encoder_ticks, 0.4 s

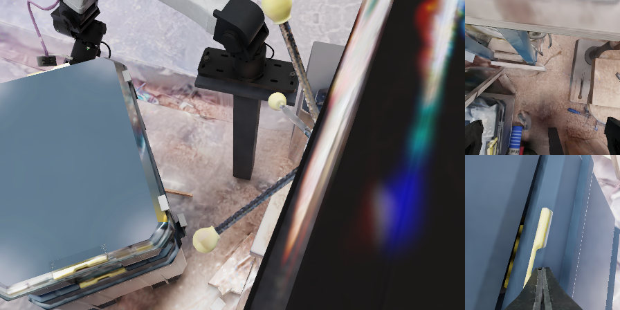R joints -104 169 106 -34 -59 -51, 32 -679 316, 84 -16 -51, -49 -61 -62, 0. L joints 12 75 91 -79 5 12, 278 273 782, 47 1 -88, -2 -100 -2, 90. Camera 516 -141 1128, -45 -11 -89, -23 97 0
860,3968,3253,1667,1377,1468,0,2189,2899,3088,1150,2110,2188,90

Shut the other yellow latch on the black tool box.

874,3963,3243,1602,1329,1472,0,2189,2899,3088,1150,2110,2188,90
